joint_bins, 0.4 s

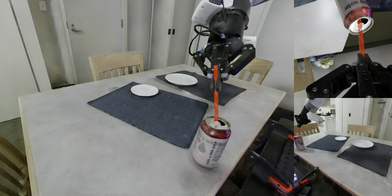R joints 43 -9 -33 -152 45 119 -117, 309 209 200, -33 63 -71, -94 -18 28, 5. Camera 194 517 310, 65 -60 -46, -65 -76 6

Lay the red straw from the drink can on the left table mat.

122 113 133 141 114 112 151 0
